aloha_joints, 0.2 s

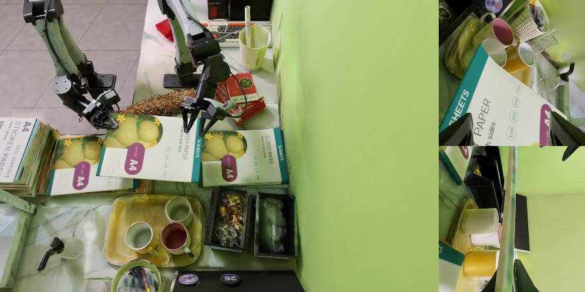R joints 16 86 27 54 -43 -90, 329 4 181, 51 86 -7, 9 3 100, 6. L joints 24 80 69 -28 36 -30, 396 278 264, 82 -28 -49, 19 -68 71, 58. Camera 828 345 1014, -45 0 -89, 0 100 0
[0.416, 1.389, 1.211, -0.481, 0.633, -0.525, 0.59, 0.277, 1.503, 0.470, 0.940, -0.749, -1.570, 0.06]

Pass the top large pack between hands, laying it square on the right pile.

[0.413, 1.378, 1.130, -0.404, 0.891, -0.635, 0.60, 0.120, 1.442, 0.481, 0.933, -0.966, -1.580, 0.00]
